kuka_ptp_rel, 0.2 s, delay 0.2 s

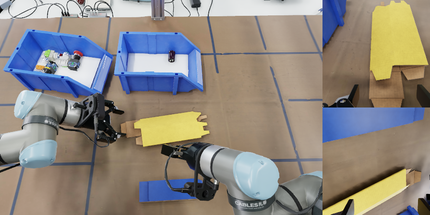R joints 108 -95 149 -176 -75 210, 329 -49 112, 39 41 -82, 2 89 45, 88. L joints -79 -103 -137 -33 46 94, 438 130 57, 10 -70 -70, -99 -14 0, 83. Camera 152 2 771, 44 -1 -90, -2 -100 0

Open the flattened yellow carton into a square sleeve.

R: PTP_REL {A1 1.76, A2 2.37, A3 -2.28, A4 0.41, A5 -3.62, A6 11.06}
L: GRIP(83.6)
